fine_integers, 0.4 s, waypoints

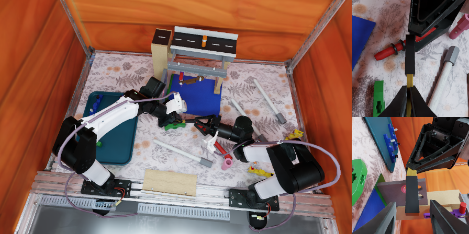R 266 -49 152, 31 95 -8, 16 4 99, 36. L 265 22 154, -1 -75 -66, -97 -14 18, 6. Camera -135 19 940, 47 2 -88, 8 -100 2
26605,-4878,15176,5035,21727,20408,3627,26452,2243,15352,18691,-14939,6586,566

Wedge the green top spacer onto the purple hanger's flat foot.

22487,-8680,15347,8309,21710,18982,3686,25882,1306,15382,18872,-14138,4749,0
